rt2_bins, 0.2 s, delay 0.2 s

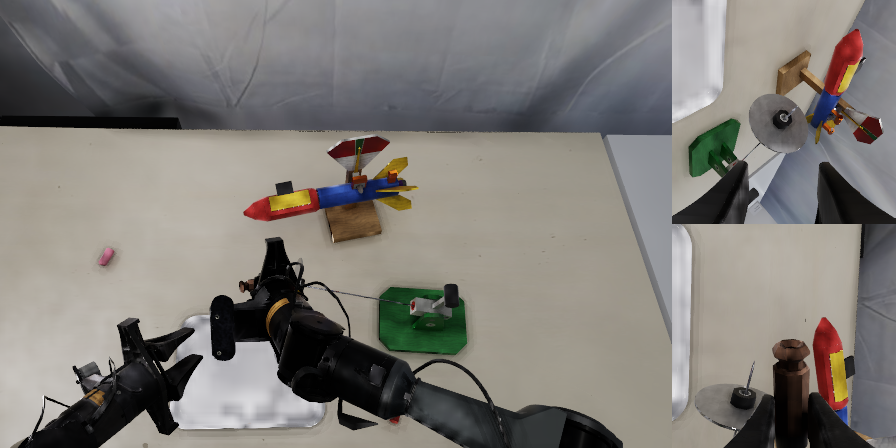R 270 58 247, 63 28 -73, 75 6 66, 17. L 194 169 206, 69 -53 -49, 67 23 70, 34. Camera -4 -3 926, 48 -5 -88, -2 -100 4

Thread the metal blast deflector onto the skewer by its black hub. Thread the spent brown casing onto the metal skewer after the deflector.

0 140 139 117 131 142 114 255 128 128 128 128 128 128 166
